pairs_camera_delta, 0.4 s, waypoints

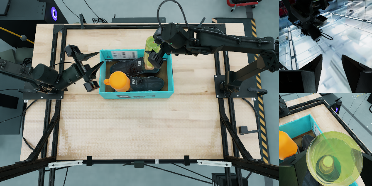R 52 -197 768, -63 -21 75, 50 -85 18, 66. L -145 -121 653, 86 -45 -26, -47 -88 -4, 33. Camera 981, 0 -22 -98

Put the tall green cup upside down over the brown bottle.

R: position x=+9 y=+3 z=+19 rotation rx=+0.0 ry=+0.1 rz=-0.1 grip=-41 | L: position x=+0 y=+0 z=+0 grip=+1
